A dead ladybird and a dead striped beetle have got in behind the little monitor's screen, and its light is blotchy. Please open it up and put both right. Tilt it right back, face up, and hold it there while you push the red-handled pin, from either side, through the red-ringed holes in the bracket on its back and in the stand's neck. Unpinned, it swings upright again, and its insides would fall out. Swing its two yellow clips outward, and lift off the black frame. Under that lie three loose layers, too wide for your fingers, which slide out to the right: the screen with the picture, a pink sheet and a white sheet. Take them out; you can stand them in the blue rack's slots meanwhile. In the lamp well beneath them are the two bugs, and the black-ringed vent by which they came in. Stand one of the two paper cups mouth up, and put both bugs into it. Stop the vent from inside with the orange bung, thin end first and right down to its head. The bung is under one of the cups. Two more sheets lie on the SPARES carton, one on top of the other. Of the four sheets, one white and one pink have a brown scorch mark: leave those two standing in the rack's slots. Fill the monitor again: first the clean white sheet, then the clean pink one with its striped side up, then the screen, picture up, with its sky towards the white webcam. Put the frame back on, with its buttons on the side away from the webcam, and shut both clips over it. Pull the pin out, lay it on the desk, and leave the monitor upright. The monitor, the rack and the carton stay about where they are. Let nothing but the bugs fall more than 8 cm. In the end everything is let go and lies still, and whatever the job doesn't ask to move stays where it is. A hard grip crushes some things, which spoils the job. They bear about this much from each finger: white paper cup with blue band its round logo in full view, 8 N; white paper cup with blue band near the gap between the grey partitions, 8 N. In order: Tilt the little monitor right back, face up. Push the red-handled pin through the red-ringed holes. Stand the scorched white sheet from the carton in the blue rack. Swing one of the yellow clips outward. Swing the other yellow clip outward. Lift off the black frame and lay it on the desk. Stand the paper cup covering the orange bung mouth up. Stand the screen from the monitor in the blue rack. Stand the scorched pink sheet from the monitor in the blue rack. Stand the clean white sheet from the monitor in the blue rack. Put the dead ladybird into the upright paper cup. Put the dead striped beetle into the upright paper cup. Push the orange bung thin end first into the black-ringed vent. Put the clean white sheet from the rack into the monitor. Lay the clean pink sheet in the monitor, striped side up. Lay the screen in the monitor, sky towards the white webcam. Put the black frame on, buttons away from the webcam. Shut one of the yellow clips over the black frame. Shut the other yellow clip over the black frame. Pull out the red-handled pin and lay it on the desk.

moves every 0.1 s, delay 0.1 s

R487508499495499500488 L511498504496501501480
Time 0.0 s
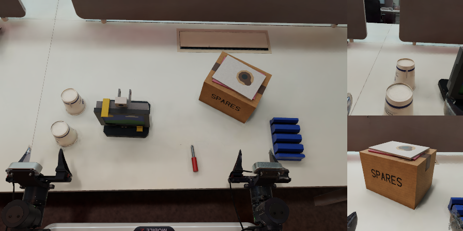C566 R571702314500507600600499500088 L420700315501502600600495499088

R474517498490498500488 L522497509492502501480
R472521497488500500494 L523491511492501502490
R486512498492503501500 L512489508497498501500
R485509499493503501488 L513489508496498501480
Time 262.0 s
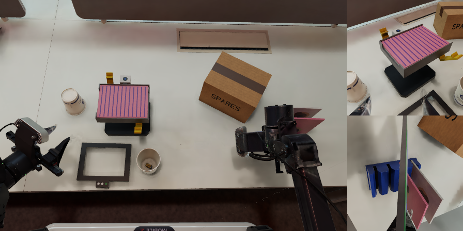C566 R579690320525586545490456589005 L439678319554537576582500442050

R461494511515489513495
R462494511515488513495
R463493511516488513495
R464493512516487513495
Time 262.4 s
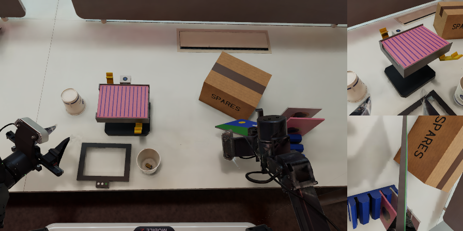C566 R566688322505579562486440578005 L439678319554537576582500442050

R465492513516487512496
R466490514516486512495
R468489514517485512495
R469488514517484511495
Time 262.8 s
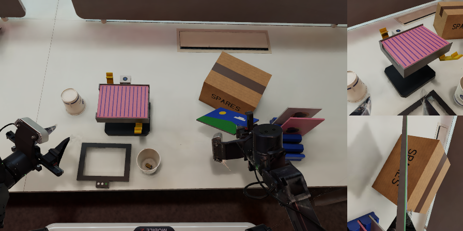C566 R555687325486566574484425564005 L439678319554537576582500442050

R470487513517484511495
R471486513517484511495
R473486513517483510495
R475485514517482510495
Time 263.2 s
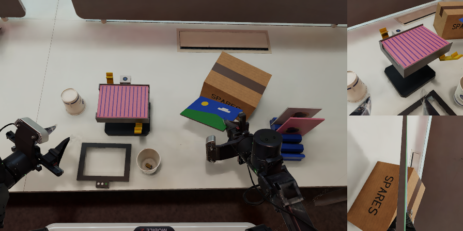C566 R545686329465549580485413547005 L439678319554537576582500442050

R477485514517482510495
R478485513517481509495
R479484512516480509495
R481483511516480508495
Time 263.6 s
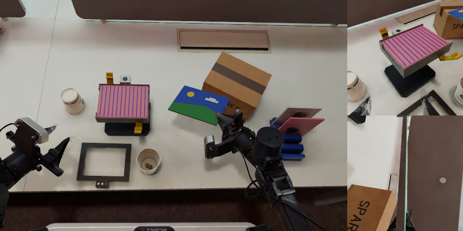C566 R539684335445531578488405529005 L439678319554537576582500442050

R483483510515479508495
R485484510514479508495
R487484510513478508496
R489482509512477508495
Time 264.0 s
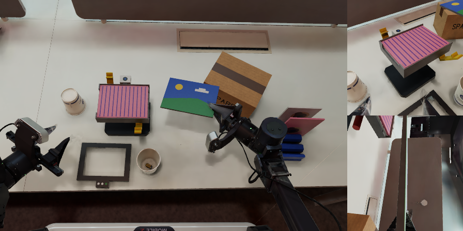C566 R534682340427515567493401514005 L439678319554537576582500442050

R485484507510481506495
R480489504507484505496
R471497501505490503495
R464503500503494502495
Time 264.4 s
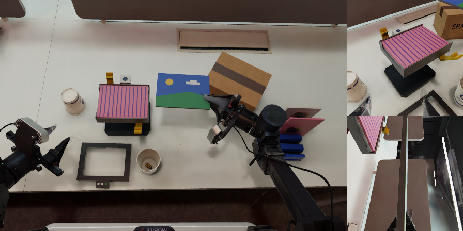C566 R527679344414504551499400505005 L439678319554537576582500442050

R475502499502497501495
R478504501
R472505502
R464507502
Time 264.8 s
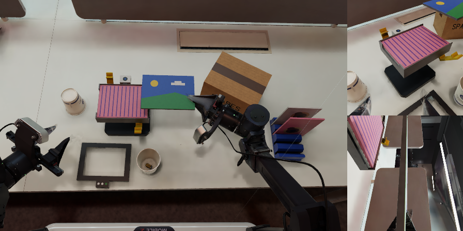C566 R518682345413503550499400504005 L439678319554537576582500442050

R464506503
R466503504503499501495
R469502502503499502495
R478500501503499502495
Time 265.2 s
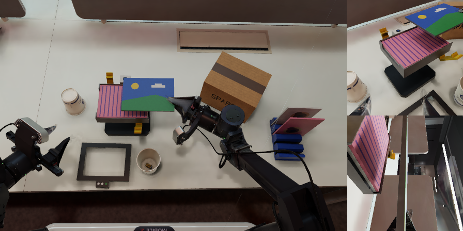C566 R503687346413504549498400505005 L439678319554537576582500442050

R483500501503499502495
R485501501503499502495
R487502501
R490498499502498501495
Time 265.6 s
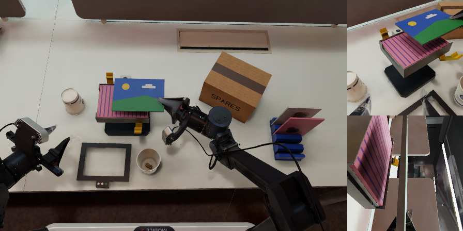C566 R498690346413504550498400505005 L439678319554537576582500442050

R493498499502498501495
R495500498502498501495
R495503498
R495503497503498502495
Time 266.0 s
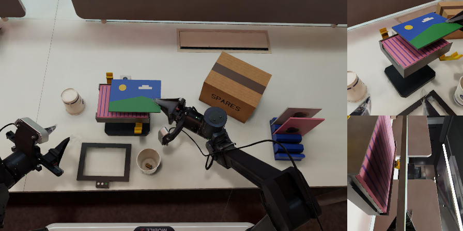C566 R496692347413504550498400505005 L439678319554537576582500442050

R496503497503499502495
R496503497
R497499498
R498497497
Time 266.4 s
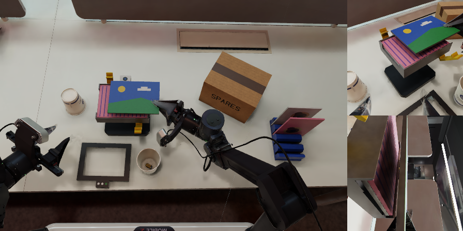C566 R495694347414503550498400504005 L439678319554537576582500442050

R498496497
R498496497
R498496497
R498496497
R498496497
R498497497
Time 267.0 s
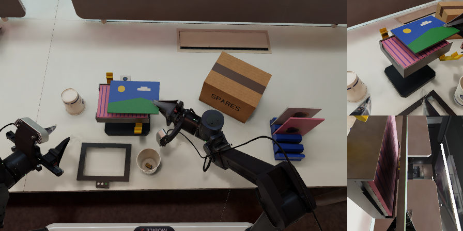C566 R495694347414502550499400503005 L439678319554537576582500442050

R499498498
hold
hold
hold
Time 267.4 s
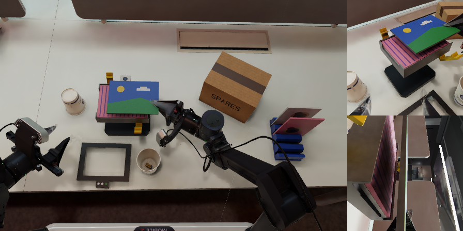C566 R495693346413502549499400503005 L439678319554537576582500442050

R500504498
R500507498
R500506499
R500505499
R500506499
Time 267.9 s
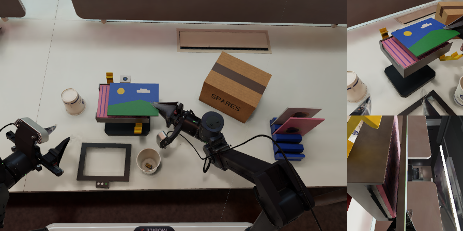C566 R495695346413501549500400502005 L439678319554537576582500442050

R500506499
R500506500
R500506500
R500505500
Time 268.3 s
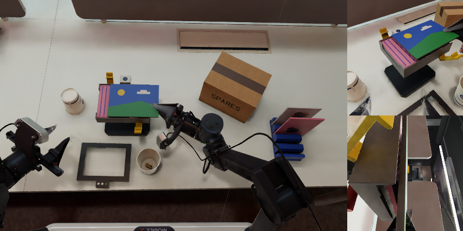C566 R495698346413502549500400502005 L439678319554537576582500442050

R500502500
hold
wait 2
R500501500500499500514 L504514493494496501500
R500501500500500500513 L509527487489492503500
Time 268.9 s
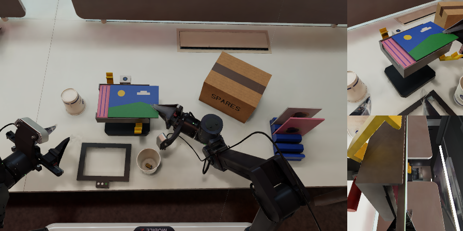C566 R495698346413501549500400502006 L440679318553537576582500443050

R500501500500500500510 L505525489489492503500
R501502501 L502527490488489504500
R501503501 L505531487486488504500
R500504500 L502526490489490503500
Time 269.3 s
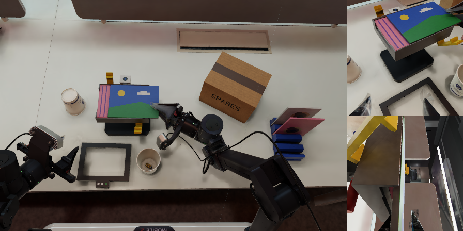C566 R495698345412500548501400501017 L445689312544551574587497451050

R508503500 L501527490489488504500
R516503500 L505531487487488504500
R514502500 L502526489489490503500
R513500500 L500526490489488504500
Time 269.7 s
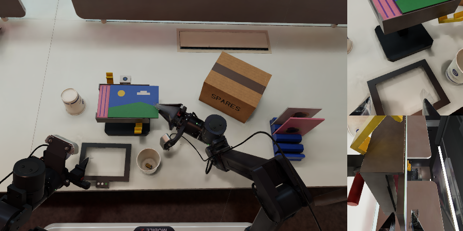C566 R498698346413501549500400502017 L447697308535562570591494459050

R516501499 L504530487487487505500
R514501499 L501525490490489504500
R506500499 L499526489490488505505
L503529487488487505505
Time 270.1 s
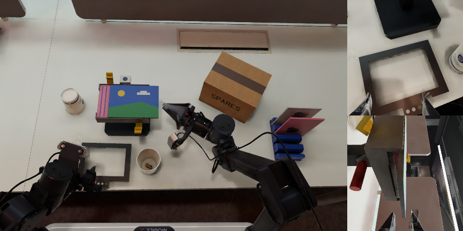C566 R503698346413500549500400501017 L450707303524573564596494471052

L501524489490490504500
R500502500499500499489 L500523489491488504500
R500502500499500499489 L503528487489487506500
R500502500498500499495 L501523489491490505500
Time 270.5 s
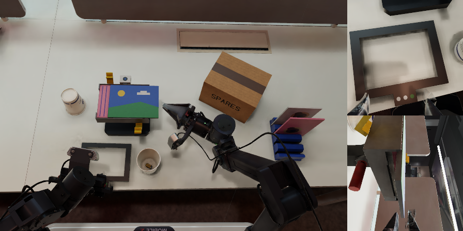C566 R503698346413500549500400501003 L454718298513585552598496483054

L501521490492489504500
L503524489490488505500
L501521490491490505500
L499508495496494503500
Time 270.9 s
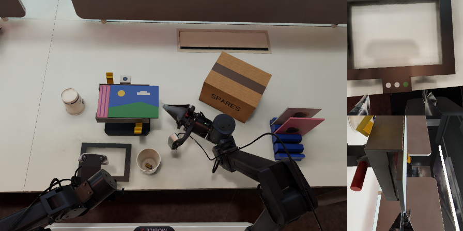C566 R503698346413501549500400502002 L456727294503591542600499496054

L497501498
L496500499
L496500499
R494502500 L496500500
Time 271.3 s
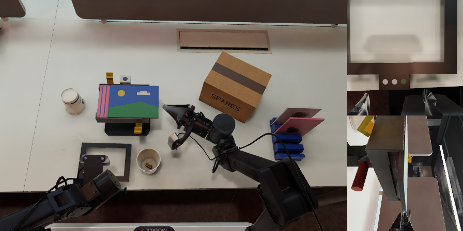C566 R503698346413502549500400503002 L457727293502591541600499497054

R489503500 L496500500
R486504501 L496500500
R486503502 L496500500
R487501502 L496500500
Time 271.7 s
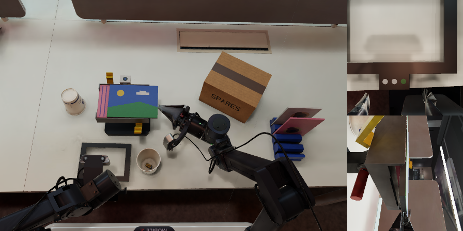C566 R498699345412502548500400503002 L457727293502591541600499497054

R488502501 L496500500
R491502501 L496500500
R495503501 L497500501
R495503501 L498500501
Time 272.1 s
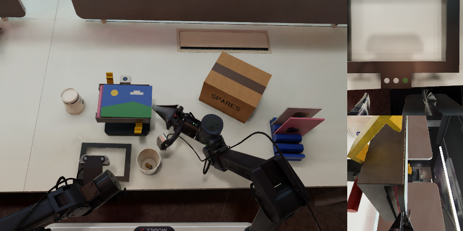C566 R494698345412501548500400502002 L456727293501591540600500498054

R494503501 L498500501
R492503501 L498500501
R492503501 L498500501
R495503501 L498500501
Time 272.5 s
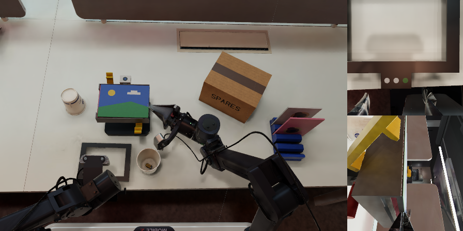C566 R492698345413501549500400502002 L456727293501591541600500498054

R498504501
R498504500
R498504500
R498503499
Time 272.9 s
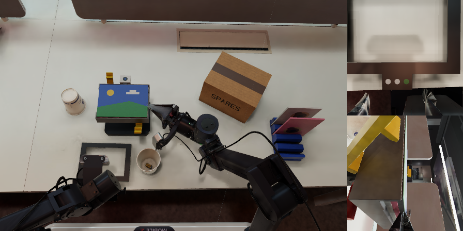C566 R492698346413501549500400502002 L456727293501591541600500498054

R498503499
R498503499
R498503499
R498503499
R498503499
R499503499
R499503499
R499503499
R499502499
R509502499 L500508500
R520502499 L500517500
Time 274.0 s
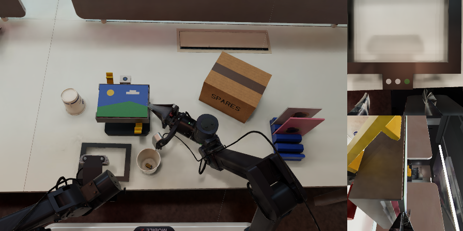C566 R492699346413501549500400502002 L455728293500591541600501498054

R521502500498500500505 L501520501
R517497503498501501505 L502518502
R511498502494500501505 L503516502
R511500501491500500505 L503516502
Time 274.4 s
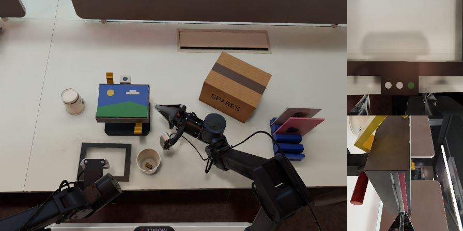C566 R497700346412503548499400505003 L455735292500591541600501498054

R511502504488501500505 L503509502
R511501505486501501500 L503503502
R510503505483501501500 L503500502
R510504505480500501500 L502500501
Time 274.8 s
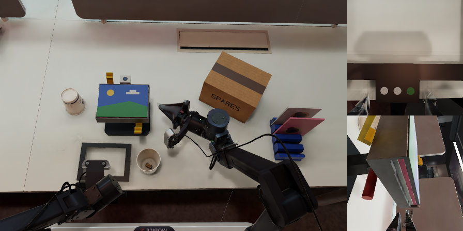C566 R501701347413513547498403523006 L455738293500591541600500499054

R509504505480500501505 L502500501501501499460
R508505505480500500505 L502500501501501499460
R507504504482501500505 L502500501500501499460
R507503503483501501500 L502500501500500499461
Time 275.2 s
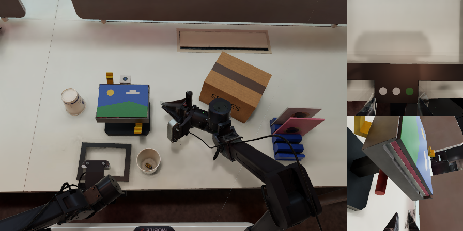C566 R503703349413524542497411546011 L455738293500591542600500498040

R507503502484500501500 L502500501500500499461
R507502503485500501500 L502500501
R506504503485500501505 L502500501
R506506503484500500505 L502500501
